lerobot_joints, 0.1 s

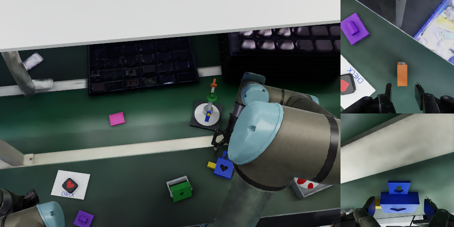R joints 69 -64 112 -89 -87 -176, 341 -234 23, -69 32 -65, -42 -91 1, 78. L joints 101 -113 147 -125 -91 -21, 226 441 85, 0 0 -100, -56 83 0, 40. Camera 72 2 1024, 43 -5 -90, -11 -99 0
{"right_j1.pos": 68.6, "right_j2.pos": -63.6, "right_j3.pos": 111.6, "right_j4.pos": -88.5, "right_j5.pos": -87.3, "right_j6.pos": -176.2, "right_grip.pos": 89, "left_j1.pos": 101.3, "left_j2.pos": -113.3, "left_j3.pos": 147.3, "left_j4.pos": -125.0, "left_j5.pos": -90.6, "left_j6.pos": -21.4, "left_grip.pos": 46}

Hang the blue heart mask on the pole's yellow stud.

{"right_j1.pos": 68.6, "right_j2.pos": -63.7, "right_j3.pos": 112.2, "right_j4.pos": -89.1, "right_j5.pos": -87.2, "right_j6.pos": -176.2, "right_grip.pos": 89, "left_j1.pos": 101.3, "left_j2.pos": -113.3, "left_j3.pos": 147.3, "left_j4.pos": -125.0, "left_j5.pos": -90.6, "left_j6.pos": -21.4, "left_grip.pos": 45}
